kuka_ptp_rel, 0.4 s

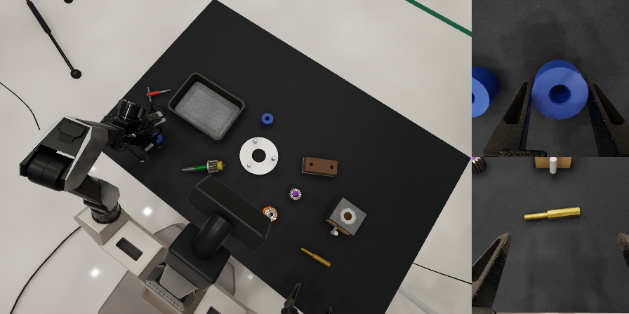R joints -2 2 0 0 -2 0, 143 -332 131, 88 -1 -48, -1 -100 0, 97. L joints 17 74 -24 -5 -18 29, 241 356 36, 33 -9 -94, -31 -95 -1, 43. Camera 208 -21 855, 18 13 -98, 59 -80 0

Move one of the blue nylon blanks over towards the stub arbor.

L: PTP_REL {A1 -7.92, A2 -3.47, A3 -1.05, A4 2.29, A5 3.58, A6 -3.56}
L: GRIP(0.0)
